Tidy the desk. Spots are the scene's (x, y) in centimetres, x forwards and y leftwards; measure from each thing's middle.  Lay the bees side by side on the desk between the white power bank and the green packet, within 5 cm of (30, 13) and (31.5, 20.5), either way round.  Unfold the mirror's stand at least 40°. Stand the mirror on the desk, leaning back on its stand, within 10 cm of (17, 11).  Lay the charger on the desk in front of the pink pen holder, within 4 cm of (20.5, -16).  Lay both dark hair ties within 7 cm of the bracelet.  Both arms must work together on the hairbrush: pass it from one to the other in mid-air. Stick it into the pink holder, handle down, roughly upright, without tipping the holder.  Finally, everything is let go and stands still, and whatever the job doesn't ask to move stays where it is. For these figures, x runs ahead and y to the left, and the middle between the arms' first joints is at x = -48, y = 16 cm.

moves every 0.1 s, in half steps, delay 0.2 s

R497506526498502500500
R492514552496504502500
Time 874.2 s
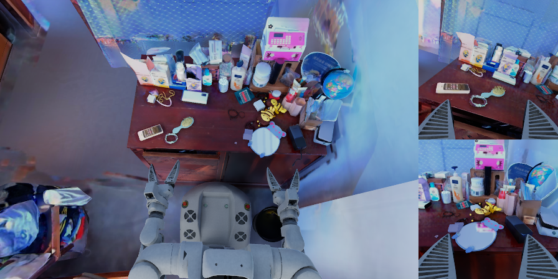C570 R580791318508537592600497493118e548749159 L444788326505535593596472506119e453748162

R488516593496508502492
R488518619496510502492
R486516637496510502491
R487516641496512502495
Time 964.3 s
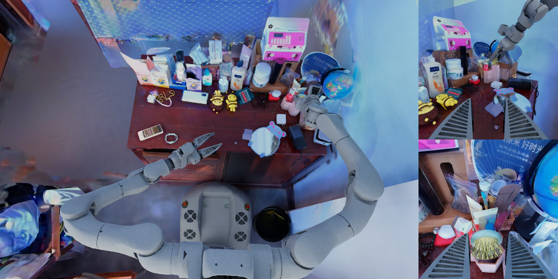C570 R618797413517575564597499475062e622720279 L505789356583521552553500415053e385718271

R462426464492496502495
R438496469486490503494
R425568477482486503494
R411610476476484503494
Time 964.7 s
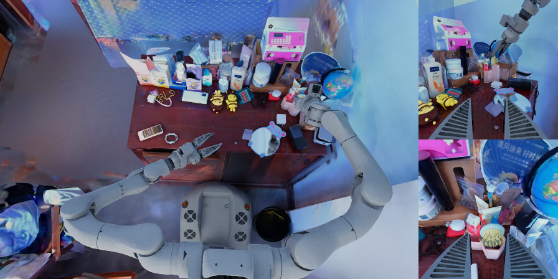C570 R612787407515578560597499478057e623716278 L505789356583521552553500415053e385718271

R409618472474484505494e456542546
R413610476478486505494e452546544
R421612472478486503494
R439582479482490501494
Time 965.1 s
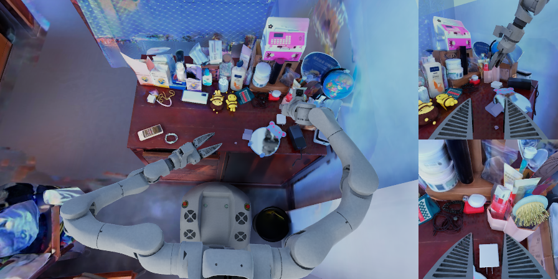C570 R596805403507587549599499488047e617720285 L505789356583521552553500415053e385718271

R457554488488492501494
R476526493494496502494
R492510496498498500494
R498502498500500500494
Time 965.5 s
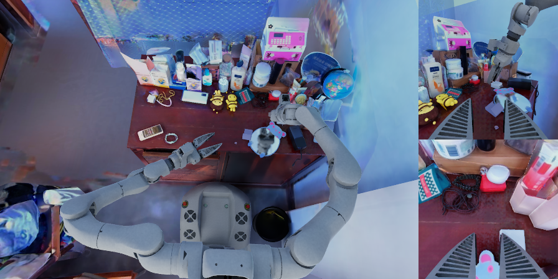C570 R585819399503592540600499494038e609725291 L505789356583521552553500415053e385718271

R498502498500500500494
R500502500500500500494
R502502500500500500494
R502502500500500500494
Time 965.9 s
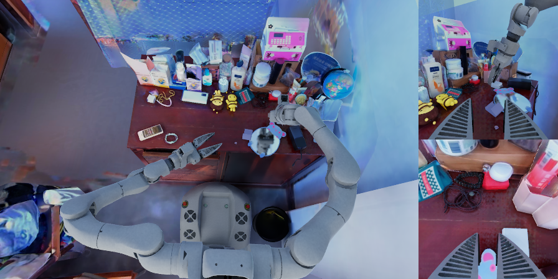C570 R585820399502592540600499495028e609726292 L505789356583521552553500415053e385718271

R500502500500502500494
R500502500500502500494
R500502500500500500494
R500500502500500500494
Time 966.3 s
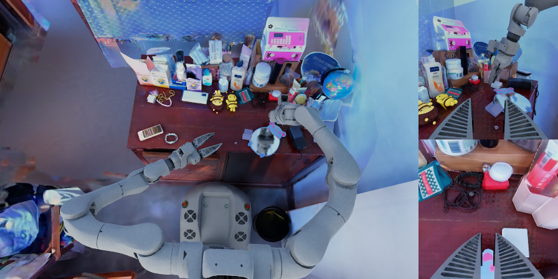C570 R585820399502592540600499495019e609726292 L505789356583521552553500415053e385718271

hold
hold
hold
hold
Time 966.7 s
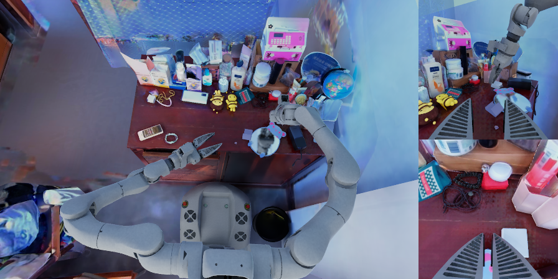C570 R585820399503592540600499495012e609726292 L505789356583521552553500415053e385718271

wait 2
R500528500
R500558500
R501552486
R503528474
R512510465
R516504461
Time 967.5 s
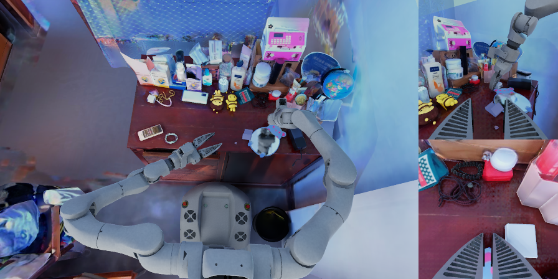C570 R584828397502592539600500496012e609729290 L505789356583521552553500415053e385718271

R514502463
R513502469
R511502473e521512475
R507502484e511512483
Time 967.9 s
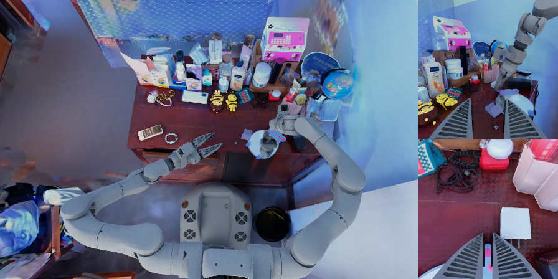C570 R586829391502592540600499496012e615729285 L505789356583521552553500415053e385718271

R509508482
R509504484
R507502488
R508500490
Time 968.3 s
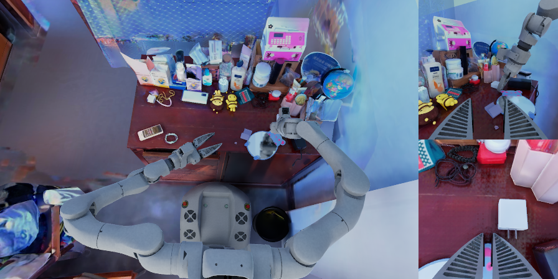C570 R587829387502592540600500496012e617730282 L505789356583521552553500415053e385718271

R508500490
R508500490
R506500492
R504500496
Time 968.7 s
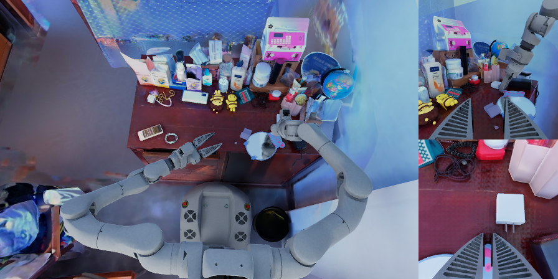C570 R588829384502592539600499496012e619730280 L505789356583521552553500415053e385718271

hold
hold
hold
hold
